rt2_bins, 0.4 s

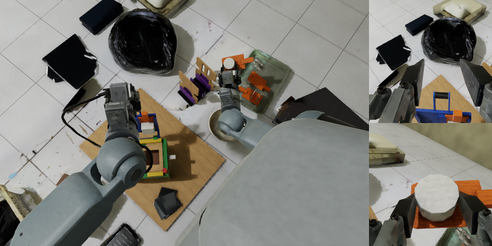R 364 -513 260, 59 -78 -21, -70 -62 36, 48. L 476 -76 543, 69 -50 -52, -63 -77 -9, 42. Camera 123 51 1200, 21 -23 -95, -75 -67 0

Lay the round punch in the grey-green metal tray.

0 119 98 110 146 125 107 245 128 128 128 127 128 128 150
